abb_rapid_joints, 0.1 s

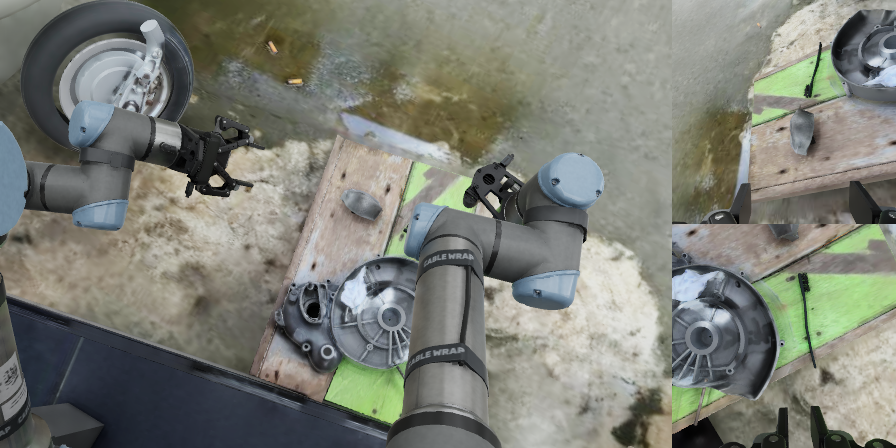R joints -76 -137 -85 -53 94 -60, 689 -241 443, -9 5 -99, 95 -28 -11, 19. L joints -67 -139 -118 -5 43 108, 621 205 420, 37 -63 -68, -92 -14 -37, 70. Camera 373 -106 1445, 21 12 -97, 48 -88 0
T_ROB_R: MoveAbsJ [-75.9,-137.1,-84.7,-53.0,94.0,-59.6], vmax, fine, tool0;
T_ROB_R: g_MoveTo 18.6;
T_ROB_L: MoveAbsJ [-67.3,-138.6,-117.9,-4.8,43.5,108.4], vmax, fine, tool0;
T_ROB_L: g_MoveTo 69.7;

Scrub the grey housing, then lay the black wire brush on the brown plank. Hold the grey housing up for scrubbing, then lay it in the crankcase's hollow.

T_ROB_R: MoveAbsJ [-74.6,-152.1,-70.8,-56.7,91.8,-68.6], vmax, fine, tool0;
T_ROB_R: g_MoveTo 18.8;
T_ROB_L: MoveAbsJ [-72.0,-154.0,-102.0,-9.8,42.0,120.0], vmax, fine, tool0;
T_ROB_L: g_MoveTo 69.6;
